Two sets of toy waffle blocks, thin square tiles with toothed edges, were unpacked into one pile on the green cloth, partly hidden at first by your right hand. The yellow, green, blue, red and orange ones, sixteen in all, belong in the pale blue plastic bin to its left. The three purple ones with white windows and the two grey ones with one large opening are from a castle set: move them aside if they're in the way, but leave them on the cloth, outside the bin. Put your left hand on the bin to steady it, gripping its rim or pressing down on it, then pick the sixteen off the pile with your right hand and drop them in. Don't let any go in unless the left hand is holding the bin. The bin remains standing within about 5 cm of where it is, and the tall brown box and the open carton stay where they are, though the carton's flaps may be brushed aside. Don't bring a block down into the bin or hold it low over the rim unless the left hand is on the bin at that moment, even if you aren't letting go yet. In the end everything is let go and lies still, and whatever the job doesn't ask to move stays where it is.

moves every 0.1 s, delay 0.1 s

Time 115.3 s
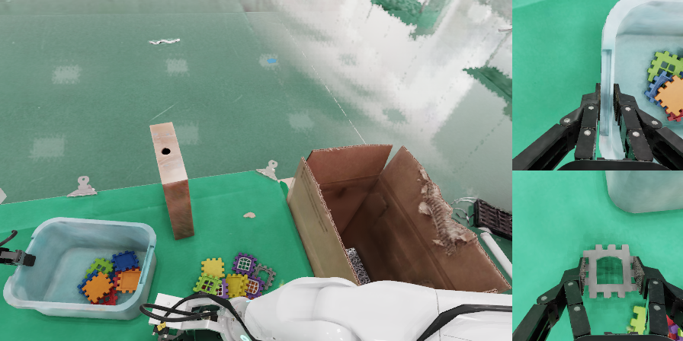C550 R469679284442581513514495599050e575571256 L397659311507595532600493498013e399547229

R497506499
R497506497
R497504496
R497503497
R498502498500500501515
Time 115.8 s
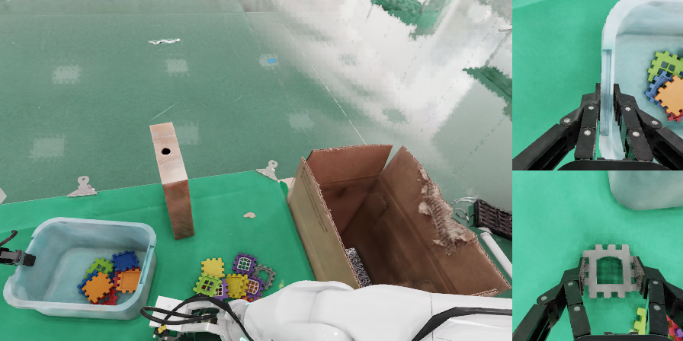C550 R469681284442581513514495599050e575572255 L397659311507595532600493498013e399547229

R497500498500500501515
R498500498499500501512
hold
hold
hold
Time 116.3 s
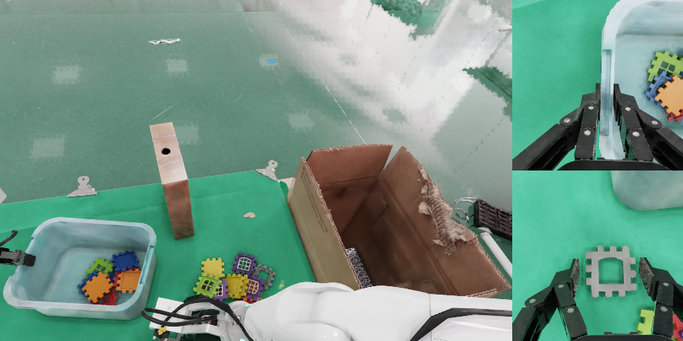C550 R469681284442580512514495599064e575572255 L397659311507595532600493498013e399547229

hold
hold
hold
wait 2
R507494503499501498500
R514487506497502497500
